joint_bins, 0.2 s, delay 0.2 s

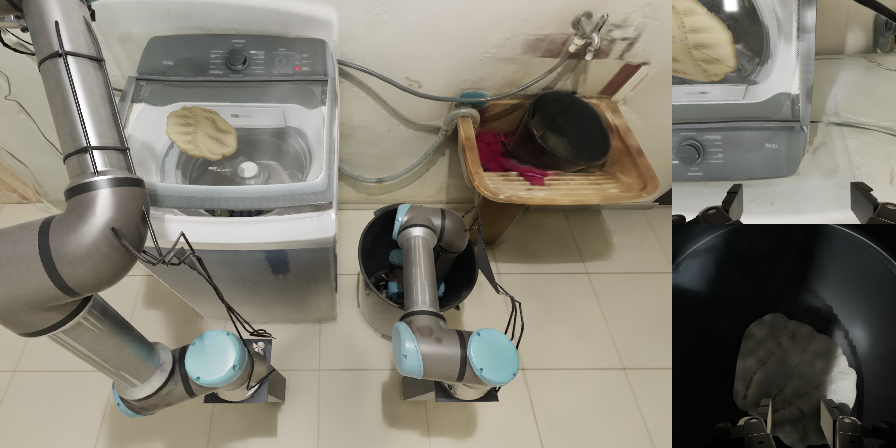R joints 83 16 83 -182 -93 -17, 432 -234 55, -12 -3 -99, -18 98 -1, 44. L joints 109 -77 51 -97 -101 17, 617 594 1254, 57 -2 -82, 2 100 0, 87. Camera -125 49 1681, 49 -1 -87, 0 -100 1

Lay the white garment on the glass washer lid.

128 129 127 128 128 128 128 128 128 128 128 128 128 255
